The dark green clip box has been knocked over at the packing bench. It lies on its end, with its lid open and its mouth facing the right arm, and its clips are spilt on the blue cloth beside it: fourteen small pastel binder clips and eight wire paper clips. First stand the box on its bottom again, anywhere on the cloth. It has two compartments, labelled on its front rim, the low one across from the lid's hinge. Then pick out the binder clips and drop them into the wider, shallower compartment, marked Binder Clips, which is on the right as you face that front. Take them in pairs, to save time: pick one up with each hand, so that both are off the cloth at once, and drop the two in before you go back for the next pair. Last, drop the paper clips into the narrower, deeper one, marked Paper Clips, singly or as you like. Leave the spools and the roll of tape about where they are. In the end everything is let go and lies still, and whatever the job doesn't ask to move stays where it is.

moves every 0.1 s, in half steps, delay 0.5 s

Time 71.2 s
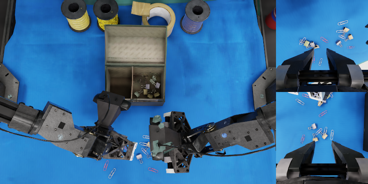C576 R516678252449586493497507600033 L488680254521598501594480472027

R495508483502486500500 L500506488496470513500
R495506485502488500500 L500504490498474511500
R494504487502488502500 L503504493497472507500
R494506487503486504500 L503506493499466504500
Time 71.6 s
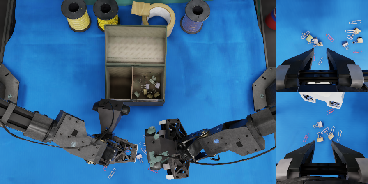C576 R516683248452587489489506599033 L486685250509600501598491485027

R492502489503488504500 L503504495499472504500
R494504491503490504500 L503500495498474502500
R495504493505490503500 L504500497498472500500
R495502493503492504500 L503498495500478500500
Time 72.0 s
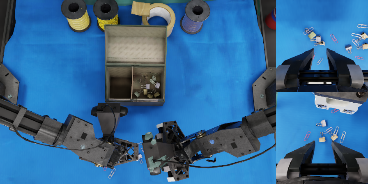C576 R516686247455588487481505598033 L485687249501600500600499500027

R497498494 L504496497500488500500
R497494492 L502494498
R497494494 L501494496
R499494494 L504492497
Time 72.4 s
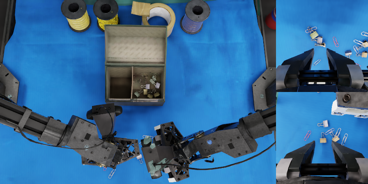C576 R515688246455588486474502597033 L485689248499600500599501517027

R499494494 L504494497
R499496494 L503494495
R499496494 L502494498
R499496494
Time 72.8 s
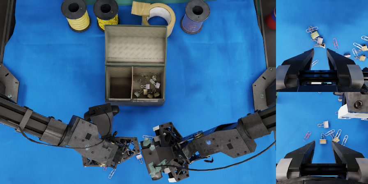C576 R515688246454588486472501596033 L485690249499600500597501523027

R499496496
R498496498
R498496498
R498496500 L502498498
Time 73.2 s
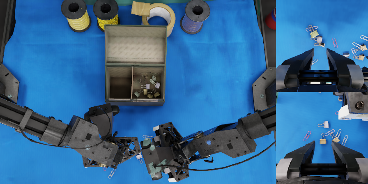C576 R515688246454588486472501596033 L485689248499600500597501524027

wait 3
L493488509
L487480519500498500500
L480486526500496500500
L477498530500494502500
L480506526
L483508519500494502500
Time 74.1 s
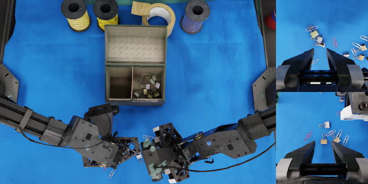C576 R515688245454588486471501596033 L485689248499600500597501524027

L483508517500494500500
L484508515
L487508517500496502500
L485510519500494502500
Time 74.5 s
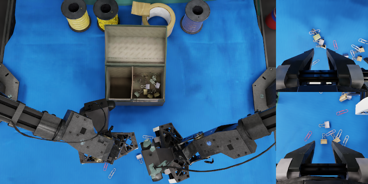C576 R515688245454588486471501596033 L483687252500600500596500527027

L485510517
L486508515
L488506510
L491504508
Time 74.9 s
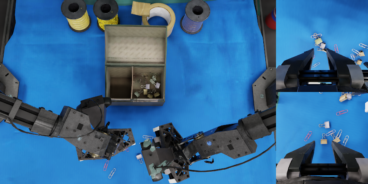C576 R515688245454588486471501596033 L482688253500600500596500529027

L491504506
L491504506
L491504506
L495504505
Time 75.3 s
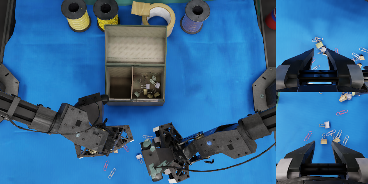C576 R515688245454588485471501596033 L481688255500600500595500530027

hold
hold
hold
hold
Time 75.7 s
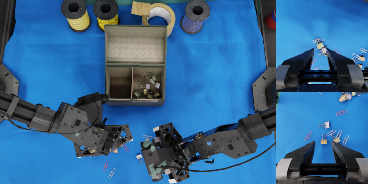C576 R515688245454588485471501596033 L480689256500600500595500531027

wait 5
L500504500500488502500
L498508500500476502500
R504508499499500496500 L498512500500470502500
R506514499499500494500 L498514500500470502500
R506522501 L496520501503480504500
R502528502 L496526501503492506500
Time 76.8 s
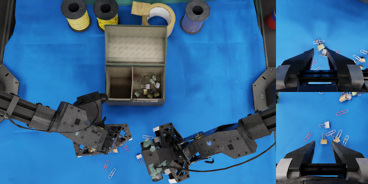C576 R515688245454588485471501596033 L480689256500600500595501532027

R505530503 L496524501
R503528504503502495500 L498524500
R505530503503502493500 L500524500
R505526503 L500520500
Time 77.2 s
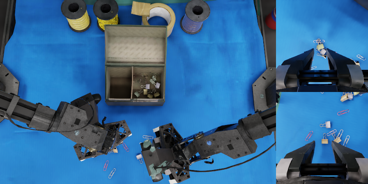C576 R515688245455588485471502596033 L480689256500600500588500547027

R505528503 L500520500
R502528502 L498522500
R502524500 L498518500
R502518502 L498516500
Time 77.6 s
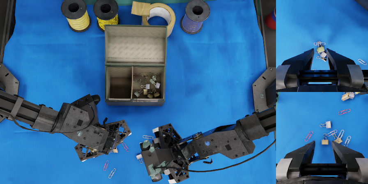C576 R515690245455588485471501596033 L479692256498600500587501549027

R503516504 L496514501
R504516501 L496512501
R504516501 L496510501
R504516501 L496510501
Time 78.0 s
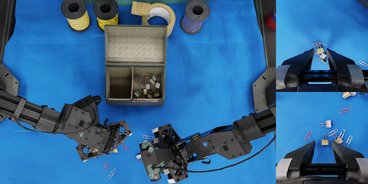C576 R515692245456589485471501596033 L480693256499600500587501549027

R502512502 L498508500
R502506502 L498506500
hold
hold
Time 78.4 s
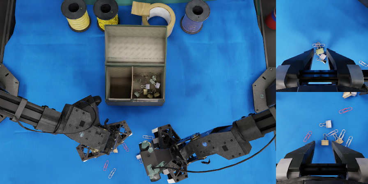C576 R515693245456589485471501596033 L480694256498600500587501549027

hold
hold
R500502500500500500476 L500500500500500500482
R500500500500500500476 L498498498500500500482
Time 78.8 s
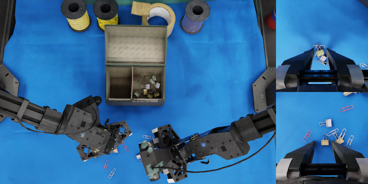C576 R515694245457589486471501596033 L480695256498600501587502549027

R502502502500500500486 L500500500500500500490
R500502500500500500494 L500500500500500500494
R502502502500500500494 L500500502500498500494
R502502502500500500494 L500500500500500500494
R503486504 L500486502500502498490
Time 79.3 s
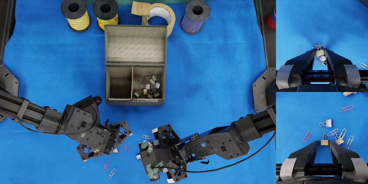C576 R515694245457589486471502596019 L480695256498600501587502549018

R501470508502498500490 L502472502499506496490
R502446524507498503490 L514448512500516486490
R499424539509496507490 L523430516500526476490
R495412562510496508490 L538422530501530469490
R496412582510496508490 L546422541503532469490
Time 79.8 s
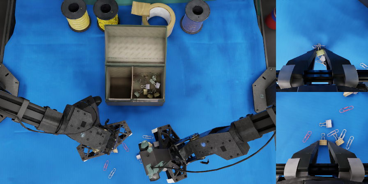C576 R515694245457589485471502596015 L480695256498600501587502549016

R496418596510498508490 L558422555505530469490
R498424604510498508490 L564426562507530468490
R501438597509498507490 L563436560507528470490
R501450589507498505490 L561444556507524472490
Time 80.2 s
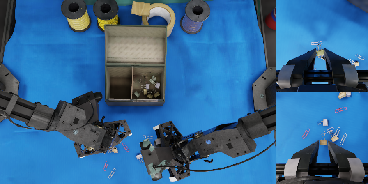C576 R516686248457589488469498595015 L481688258505600501592495539016

R501458577505500505490 L557448547506520475490
R504464579505500505490 L557452545505522473490
R502468581507498505490 L559454549507524472490
R501474567507498505490 L552460542508518474490
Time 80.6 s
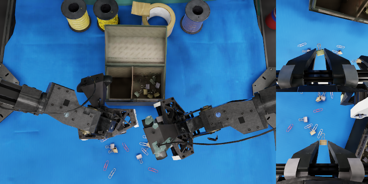C576 R515674264453588492466490594015 L489678267521598501596479521016

R503480564507500505490 L545466539509520472490
R503484562507498505490 L542468533511524470490
R502486548505498505490 L531474527508518476490
R502490544507500505490 L525480528510518476490
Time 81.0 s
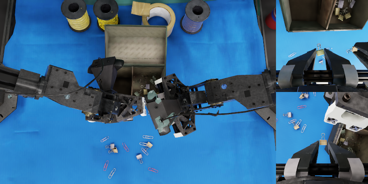C576 R515668278451587495465486593015 L497673276532595502594468506016

R501492538507498505490 L521484527514520475490
R501492528507498505490 L518482521510518478490
R501494530507498505490 L518482519515520479490
R501496526507498505490 L516484520517522481490
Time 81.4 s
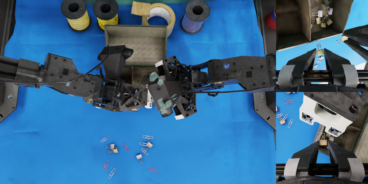C576 R515665288450586498464481591015 L503670282545589501589455492016

R501494520505498505490 L513486514514518485490
R501498520505498503490 L513486516516520487490
R501498518505496503490 L511488516521526490490
R501496516 L512486512517522491490
